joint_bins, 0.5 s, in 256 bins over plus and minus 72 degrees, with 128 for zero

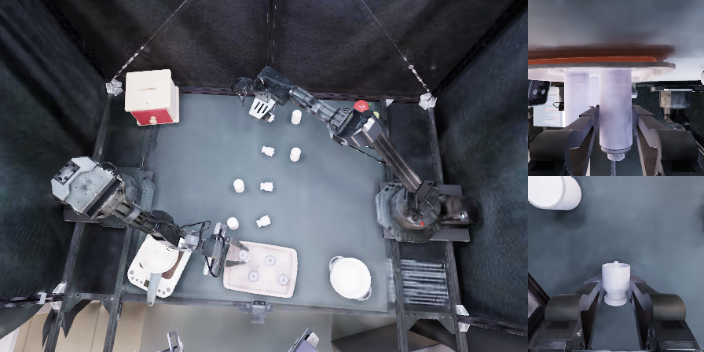R joints -36 58 -54 1 88 -7, 325 3 31, -3 -3 -100, -89 46 1, 23. L joints -32 19 50 -27 -51 11, -171 51 52, -16 -92 -36, 98 -18 1, 31. Camera -235 -12 1015, 32 1 -95, 5 -100 0

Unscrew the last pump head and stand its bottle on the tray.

128 127 129 128 127 128 0 128 128 128 128 128 128 2
